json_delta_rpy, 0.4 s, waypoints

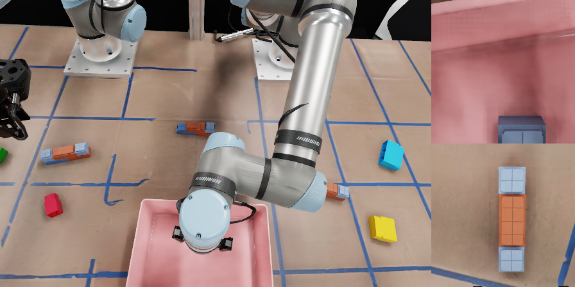R 468 -420 181, 0 0 -100, 97 24 0, 50. L 726 28 38, 0 0 -100, 21 98 0, 50. Camera 812 19 714, -49 6 -87, 2 100 6

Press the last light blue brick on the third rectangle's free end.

{"right": {"position": {"x": -0.1, "y": 0.1, "z": -0.1}, "rotation": {"roll": 0.0, "pitch": 0.0, "yaw": -0.1}}, "left": {"position": {"x": -0.1, "y": 0.5, "z": -16.0}, "rotation": {"roll": 0.0, "pitch": 0.1, "yaw": 0.0}}}
